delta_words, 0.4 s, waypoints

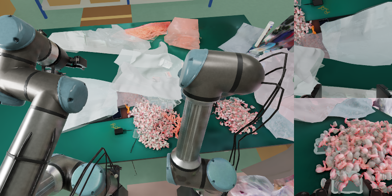R 412 918 570, 72 66 -22, -29 0 -96, 53. L -303 498 476, -2 87 49, -100 -1 -2, 87. Camera 934, -1 83 55, 100 2 0

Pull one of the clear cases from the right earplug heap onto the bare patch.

R up 28 near 2 close 40
